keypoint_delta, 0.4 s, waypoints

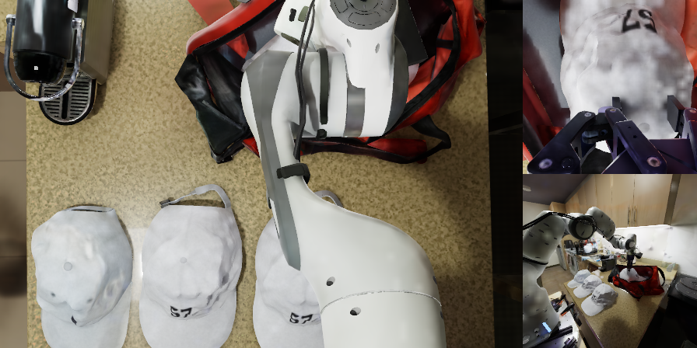R 105 988 198, 0 100 0, 33 0 -95, 48. Camera 1155, 0 100 3, 100 0 0

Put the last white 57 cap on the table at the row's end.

R501497501516500456484500547
